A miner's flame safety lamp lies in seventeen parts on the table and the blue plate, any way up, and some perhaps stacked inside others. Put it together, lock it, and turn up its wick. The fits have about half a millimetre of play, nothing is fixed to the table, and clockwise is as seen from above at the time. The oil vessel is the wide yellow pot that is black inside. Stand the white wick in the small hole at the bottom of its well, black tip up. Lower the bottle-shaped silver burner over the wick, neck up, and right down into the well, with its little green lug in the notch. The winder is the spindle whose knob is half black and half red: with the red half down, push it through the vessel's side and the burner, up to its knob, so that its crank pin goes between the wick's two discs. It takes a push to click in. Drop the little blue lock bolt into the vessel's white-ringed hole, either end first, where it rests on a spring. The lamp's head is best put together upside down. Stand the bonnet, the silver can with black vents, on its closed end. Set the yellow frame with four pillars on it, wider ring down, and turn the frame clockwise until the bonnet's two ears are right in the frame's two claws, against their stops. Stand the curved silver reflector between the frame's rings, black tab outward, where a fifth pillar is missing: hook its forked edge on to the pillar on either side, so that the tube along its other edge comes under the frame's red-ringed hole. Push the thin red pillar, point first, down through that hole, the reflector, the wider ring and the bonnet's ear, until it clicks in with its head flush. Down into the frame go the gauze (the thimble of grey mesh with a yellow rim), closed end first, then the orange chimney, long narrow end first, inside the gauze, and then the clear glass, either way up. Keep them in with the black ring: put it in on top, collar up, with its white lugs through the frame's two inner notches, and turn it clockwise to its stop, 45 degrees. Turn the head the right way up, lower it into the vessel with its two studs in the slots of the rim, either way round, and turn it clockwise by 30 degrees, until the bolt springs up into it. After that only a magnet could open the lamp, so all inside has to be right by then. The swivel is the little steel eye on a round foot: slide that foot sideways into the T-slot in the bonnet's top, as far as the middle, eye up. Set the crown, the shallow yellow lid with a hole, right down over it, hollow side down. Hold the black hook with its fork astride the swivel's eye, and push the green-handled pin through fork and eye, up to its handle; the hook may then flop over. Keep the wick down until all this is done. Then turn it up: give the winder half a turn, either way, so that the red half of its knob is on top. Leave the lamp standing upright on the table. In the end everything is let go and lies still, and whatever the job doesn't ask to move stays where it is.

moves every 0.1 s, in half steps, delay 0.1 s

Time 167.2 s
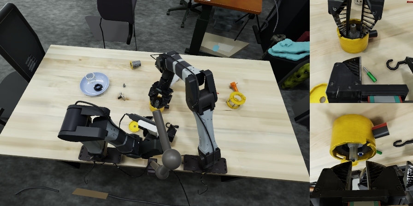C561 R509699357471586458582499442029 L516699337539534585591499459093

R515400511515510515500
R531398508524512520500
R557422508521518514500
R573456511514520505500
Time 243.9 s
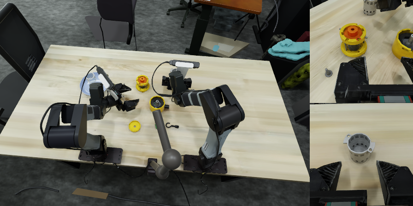C561 R538698403507551586600500492073 L480692372577534554557500418074

R513522535
R510520533
R506518532
R506518532
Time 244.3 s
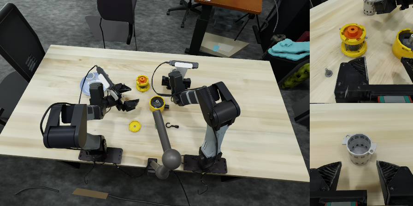C561 R538701405508551586600500491073 L480692372577534554557500418074

R506518532500502500500
R508516529
R510512525
R508508523
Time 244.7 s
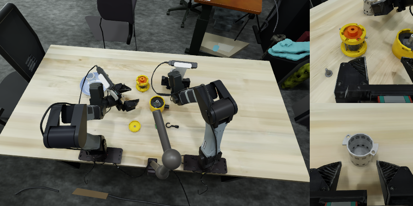C561 R538703407508551586600500491073 L480692372577534554557500418074

R508506521
R508506521
R507506520
R507508514
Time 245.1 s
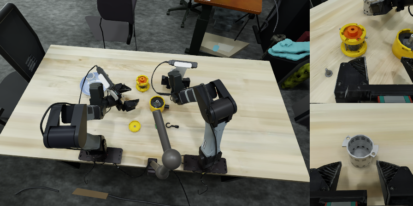C561 R538703408508551586600501490073 L480692372577534554557500418074

R505504508
R502500506
hold
hold
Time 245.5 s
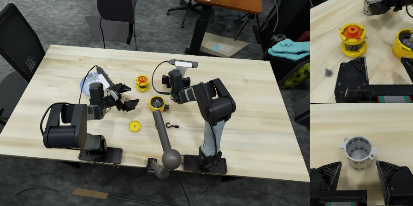C561 R539704409508551586599501490073 L480692372577534554557500418074

hold
hold
R501516510
R501528516
R503536516
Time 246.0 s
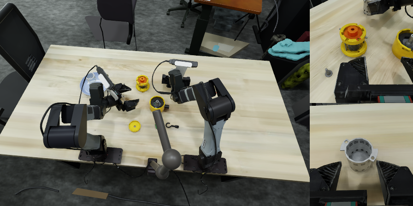C561 R539704411508550586599501490073 L480692372577534554557500418074

R503534512
R501522512
R499516512
R501512508
